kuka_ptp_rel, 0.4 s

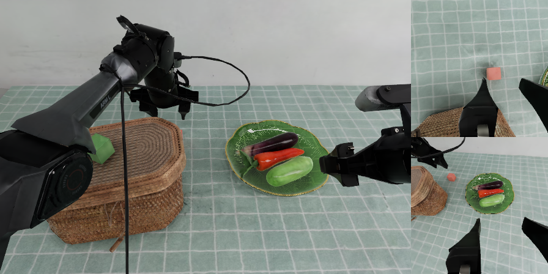R joints 22 65 -48 -4 35 13, 299 -193 208, 64 21 -74, 22 -97 -8, 78. L joints -22 138 -137 6 71 -20, 538 105 114, 38 -4 -92, -6 -100 2, 59. Camera 16 33 517, 74 -2 -68, -2 -100 1

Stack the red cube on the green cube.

R: GRIP(78.9)
L: PTP_REL {A1 -0.42, A2 3.40, A3 -3.03, A4 0.83, A5 0.92, A6 -2.40}
L: GRIP(60.3)
